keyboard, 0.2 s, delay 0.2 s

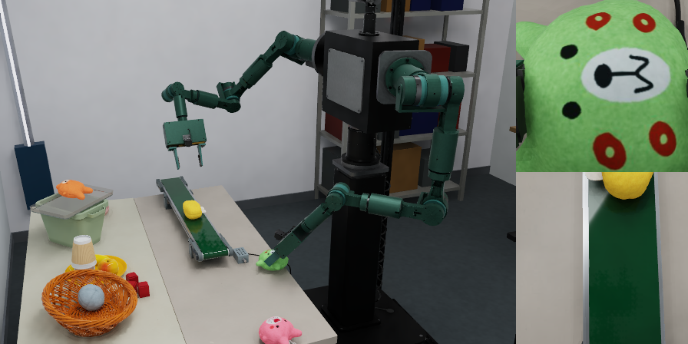R -256 715 2042, 17 87 -47, -94 1 -33, 79. L 51 885 1634, -58 76 29, 45 0 89, 60. Camera 927, 0 34 94, 100 0 0

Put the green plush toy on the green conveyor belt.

L> a2 r21 x3
